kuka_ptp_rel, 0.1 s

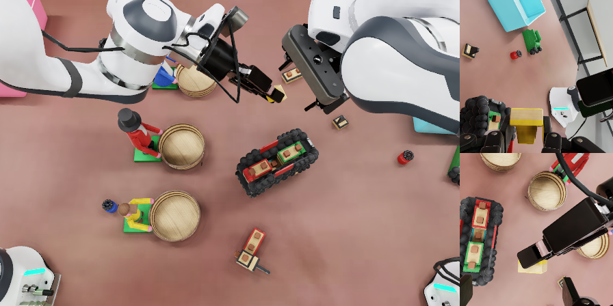R joints -9 -17 52 -133 39 135 -109, 364 -104 309, 9 38 -92, 77 56 31, 88. L joints -29 21 -18 -113 -79 130 54, 372 -66 261, -30 -84 -46, -47 -29 83, 31. Camera -4 -1 896, 36 3 -93, 3 -100 -2

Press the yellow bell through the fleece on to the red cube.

R: PTP_REL {A1 0.24, A2 0.09, A3 0.39, A4 -0.27, A5 -0.33, A6 -0.06, A7 0.90}
L: PTP_REL {A1 -0.35, A2 -1.55, A3 -0.35, A4 -1.63, A5 0.01, A6 1.18, A7 0.16}
L: GRIP(0.0)
